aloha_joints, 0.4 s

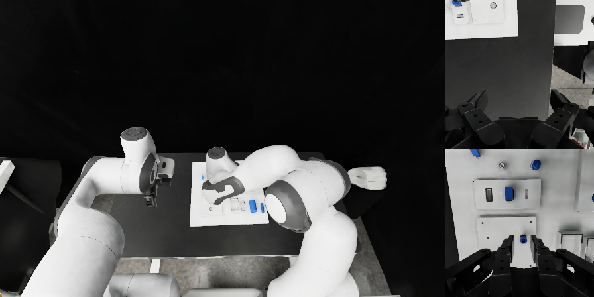R joints 9 18 20 -132 -14 149 -5, 464 18 83, 4 0 -100, 1 -100 0, 23. L joints 0 -40 -1 -153 0 112 45, 331 247 307, -2 1 -100, -100 1 2, 85. Camera -111 21 1093, 65 -3 -76, -2 -100 2
[-0.004, -0.697, -0.015, -2.662, 0.001, 1.953, 0.784, 1.00, 0.156, 0.311, 0.352, -2.298, -0.253, 2.609, -0.086, 0.28]

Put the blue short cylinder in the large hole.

[-0.004, -0.697, -0.015, -2.662, 0.001, 1.953, 0.784, 1.00, 0.022, 0.244, 0.359, -2.294, -0.163, 2.525, -0.295, 0.51]
